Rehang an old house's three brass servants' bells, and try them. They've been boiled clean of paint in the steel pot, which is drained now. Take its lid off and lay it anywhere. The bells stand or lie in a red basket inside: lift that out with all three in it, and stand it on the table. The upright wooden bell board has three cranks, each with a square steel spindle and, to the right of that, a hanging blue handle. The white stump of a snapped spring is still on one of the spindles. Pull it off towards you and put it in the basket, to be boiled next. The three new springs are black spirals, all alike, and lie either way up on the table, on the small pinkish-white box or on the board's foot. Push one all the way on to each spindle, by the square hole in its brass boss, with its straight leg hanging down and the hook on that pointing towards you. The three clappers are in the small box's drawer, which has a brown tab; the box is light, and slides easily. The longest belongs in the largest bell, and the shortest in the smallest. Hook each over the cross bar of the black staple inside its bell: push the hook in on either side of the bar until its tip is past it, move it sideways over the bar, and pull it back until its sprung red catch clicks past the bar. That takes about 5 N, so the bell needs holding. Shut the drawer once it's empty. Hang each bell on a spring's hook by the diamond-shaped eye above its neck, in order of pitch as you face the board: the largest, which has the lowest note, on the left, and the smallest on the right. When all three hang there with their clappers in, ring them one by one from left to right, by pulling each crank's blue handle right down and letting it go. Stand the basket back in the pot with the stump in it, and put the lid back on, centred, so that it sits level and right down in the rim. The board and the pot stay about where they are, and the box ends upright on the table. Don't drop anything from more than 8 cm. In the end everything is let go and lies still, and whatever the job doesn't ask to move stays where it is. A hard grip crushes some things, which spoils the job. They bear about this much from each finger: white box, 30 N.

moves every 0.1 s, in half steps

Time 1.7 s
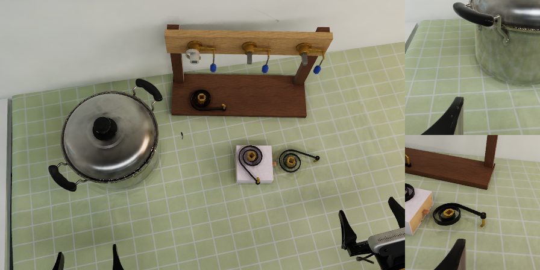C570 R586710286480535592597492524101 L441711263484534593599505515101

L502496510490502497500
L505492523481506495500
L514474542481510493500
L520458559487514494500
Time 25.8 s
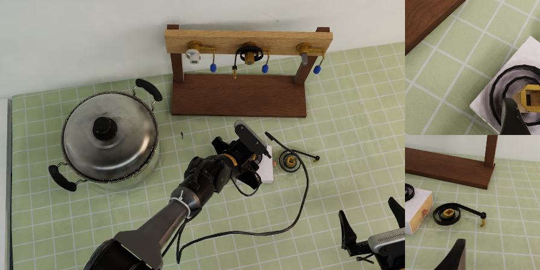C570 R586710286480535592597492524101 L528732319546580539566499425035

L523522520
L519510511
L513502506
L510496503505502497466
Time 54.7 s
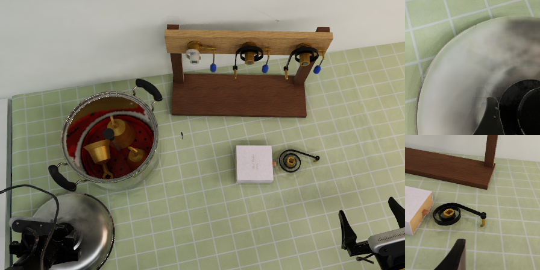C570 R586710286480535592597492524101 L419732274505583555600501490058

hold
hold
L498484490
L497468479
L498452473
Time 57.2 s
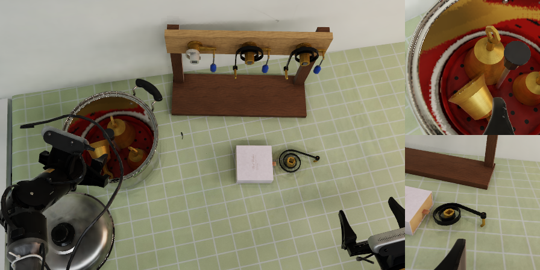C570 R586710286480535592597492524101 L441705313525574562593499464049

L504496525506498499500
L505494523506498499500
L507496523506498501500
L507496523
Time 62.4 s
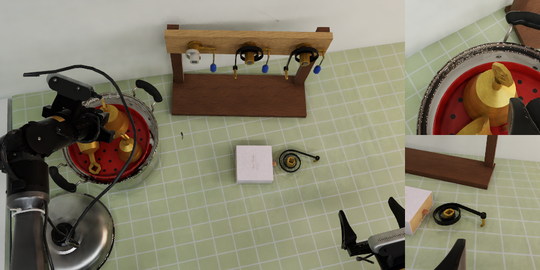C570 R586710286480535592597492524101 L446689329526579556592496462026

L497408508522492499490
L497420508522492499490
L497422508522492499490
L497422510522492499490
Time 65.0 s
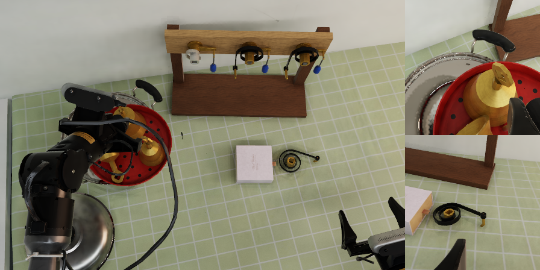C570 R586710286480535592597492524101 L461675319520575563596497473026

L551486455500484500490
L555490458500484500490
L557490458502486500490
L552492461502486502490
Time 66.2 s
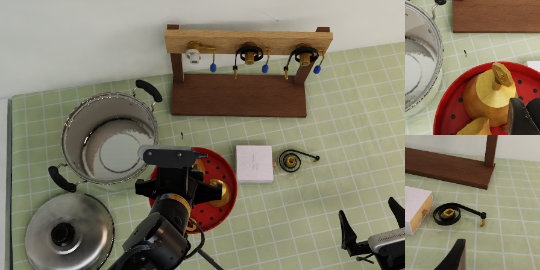C570 R586710286480535592597492524101 L493679297512576564599491493026

L509536491508482511490
L505550497508480513490
L500562498508480515490
L496564501510480516490
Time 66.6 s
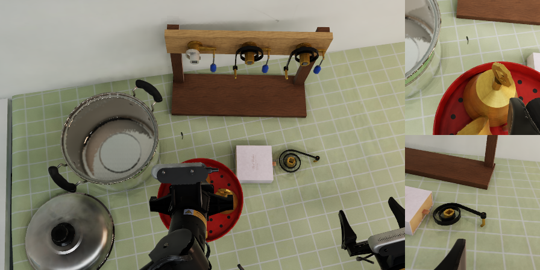C570 R586710286480535592597492524101 L496689293504577564600492503026

L495570503510482516490
L495572505512482516490
L495564507514484516490
L491560507514486516490
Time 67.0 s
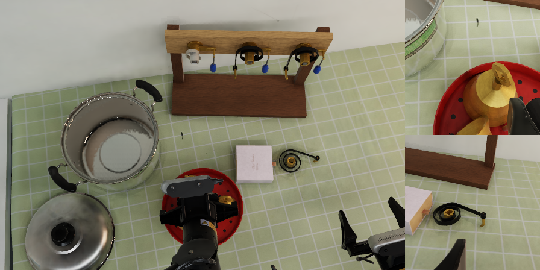C570 R586710286480535592597492524101 L497702291497577564599494512026

L487558508513488518490
L484546510513490518490
L482534513513494518490
L480524515514496516490
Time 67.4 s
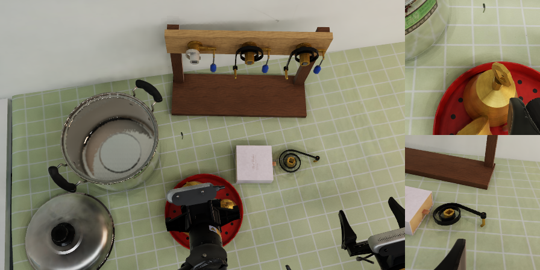C570 R586710286480535592597492524101 L498712290494577564598494517026

L477518517514498516490
L475514517513498518490
L473512516513498520490
L473514516511498520490
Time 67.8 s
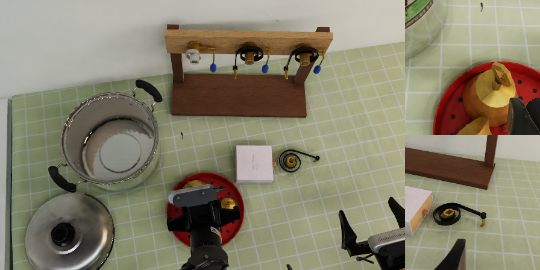C570 R586710286480535592597492524101 L499714291495575566598493517026

L474518512509498520490
L472516510509498520490
L473514508507498519490
L473514508507498519490
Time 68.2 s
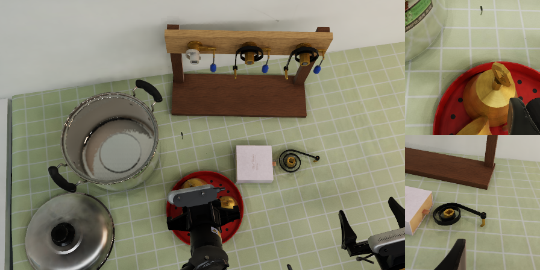C570 R586710286480535592597492524101 L499714292494574567598493516026

L473514508506498517490
L473514508506496517490
L475514506505498519490
L475512506506496517523
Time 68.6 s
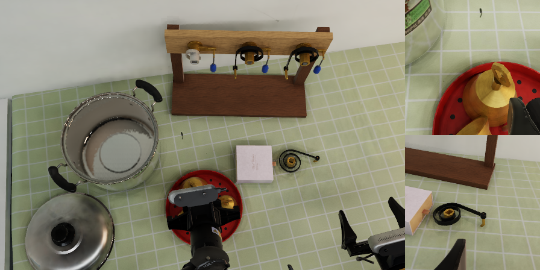C570 R586710286480535592597492524101 L499714292494573568599495514028

L477510503504496513523
L478506501502496510518
L484510498499498508500
L492508497497500506500
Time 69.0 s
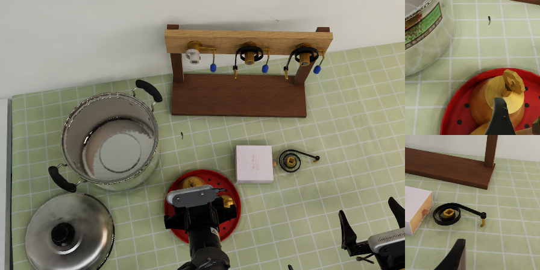C570 R586710286480535592597492524101 L496714293490571570599498516048

L498508498
L498506498
L501492482
L505478468496500501500
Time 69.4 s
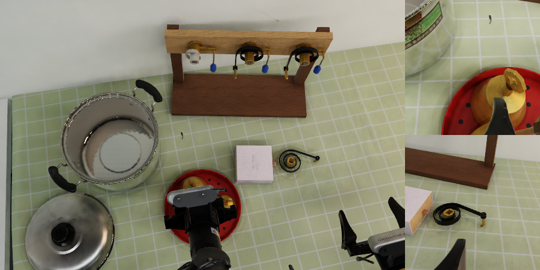C570 R586710286480535592597492524101 L496715292489571570599500516048

L505460454
L506444446
L507442453
L508448461
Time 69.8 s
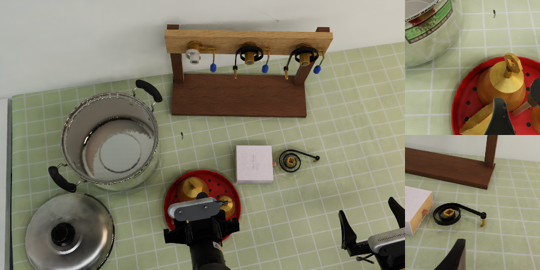C570 R586710286480535592597492524101 L496708285487572568599502517048

L510466475501500494500
L510478487501502494500
L509486493501502494500
L509486495501502492500
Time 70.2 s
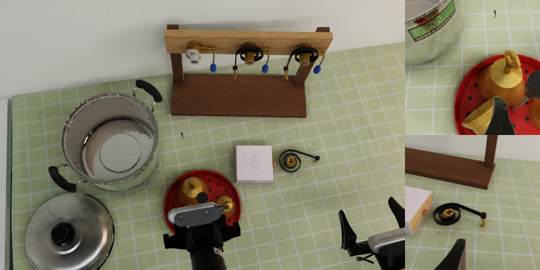C570 R586710286480535592597492524101 L496706283486572569598502517048

L508486497501502492500
L508488497499502494500
L508492497
L508494497
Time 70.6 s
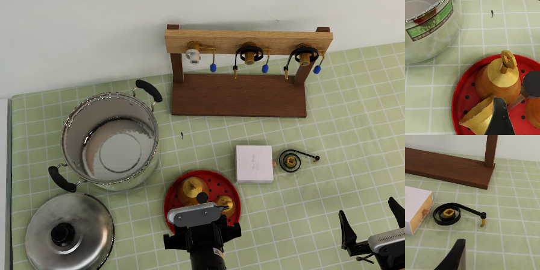C570 R586710286480535592597492524101 L497705283488572568599501517048

L504496499
hold
hold
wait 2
L496492524501500492500
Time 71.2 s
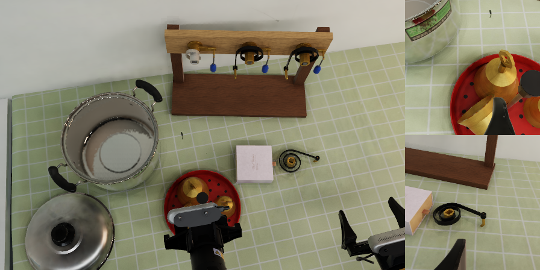C570 R586710286480535592597492524101 L497704283489572568599500516048

L493484546502502484500
L486478567505504479500
L485474577508508475500
L484472583508510475500
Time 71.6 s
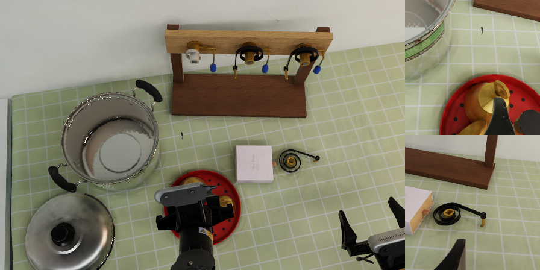C570 R586710286480535592597492524101 L495701293498571570598488515048

L490482557507508483500
L492482557507508483494
L490478565507506479494
L486474579510508473500
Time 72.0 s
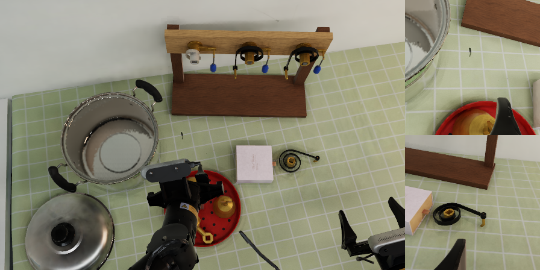C570 R586710286480535592597492524101 L492698304508569572596476511043

L494480556509506479500
L494482558509506479500
L492484568509506477500
L489482577512508475500
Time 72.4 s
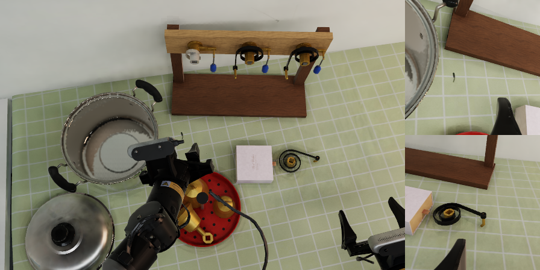C570 R586710286480535592597492524101 L490694314519563575593463507043

L492486582516506472500
L491486586521504471500
L496490570518502476500
L497488572522498477500
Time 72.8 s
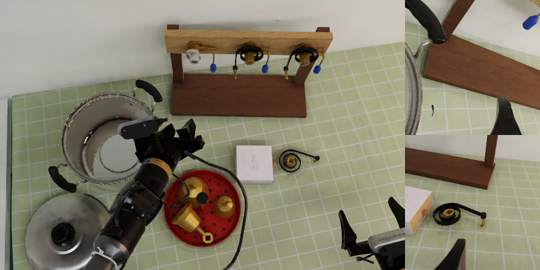C570 R586710286480535592597492524101 L489692326529552580586450502043

L498486581526494474500
L499490564521494479500
L504488567525486479500
L508488568525480479500
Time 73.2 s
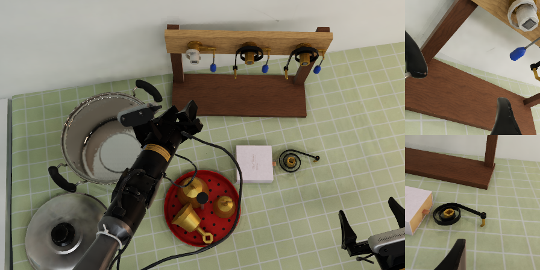C570 R586710286480535592597492524101 L490691336532539586579439498043

L503488561523480483500
L504490553520482487500
L507490546518484488500
L508492542518484490500
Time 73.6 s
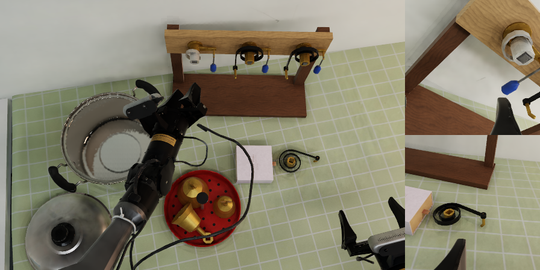C570 R586710286480535592597492524101 L492689345527527592574433498043

L505494535515484492500
L502496527511488494500
L503498523509490495500
L503498523509490495500
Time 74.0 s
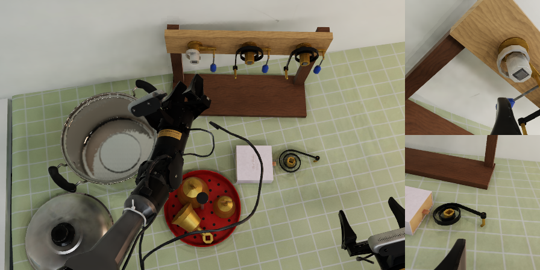C570 R586710286480535592597492524101 L493688349522521595572430499043

L503498521508490497500
L503500521508490497500
L501500518508490497500
L500502512506494499500
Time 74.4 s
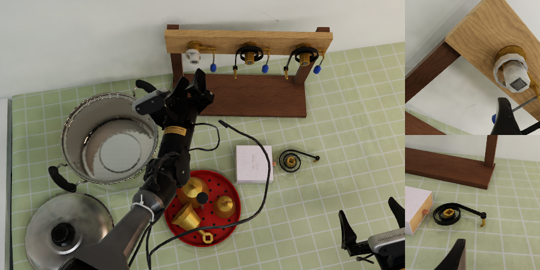C570 R586710286480535592597492524101 L494688352518517597570429499043

L499502508
L497502506
L497504504
L497504504
L497504504
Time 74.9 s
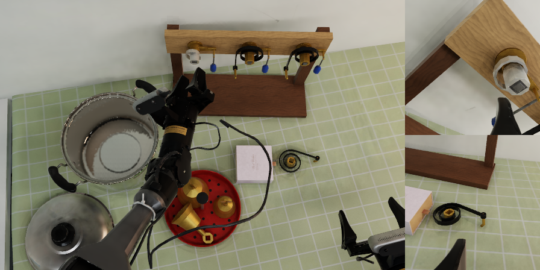C570 R586710286480535592597492524101 L494688352517516597570429499043

L497504504
hold
hold
hold
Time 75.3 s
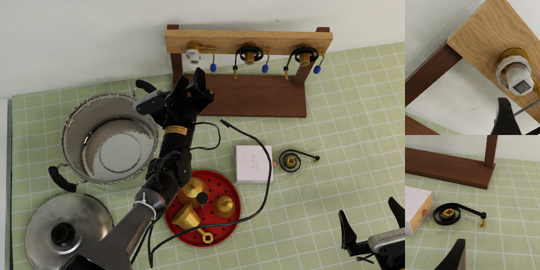C570 R586710286480535592597492524101 L493688352517516597570429499043

hold
L499502518
L501506536502498502500
L503510545
L503512547
